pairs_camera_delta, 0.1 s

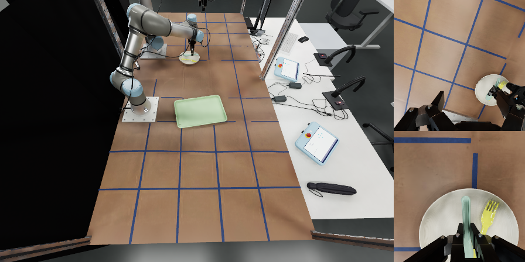R -43 -742 1509, -2 50 86, 1 86 -50, 15. L 39 -1061 1359, -6 51 86, 35 82 -46, 88. Camera 988, 1 -50 -87

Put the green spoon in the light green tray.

R: position x=+1 y=-7 z=-10 rotation rx=+0.2 ry=+0.1 rz=-0.1 grip=-15 | L: position x=+0 y=+0 z=+0
